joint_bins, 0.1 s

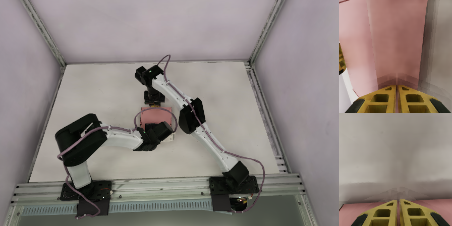R joints 40 163 166 -91 3 42, 409 20 33, 5 -3 -100, -6 -100 2, 0. L joints -61 104 49 -6 -37 42, 271 30 35, 71 -4 -70, -70 4 -71, 0. Camera -179 -23 900, 53 -3 -85, -4 -100 1

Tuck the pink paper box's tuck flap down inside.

128 128 128 128 128 128 0 128 128 128 128 128 128 0
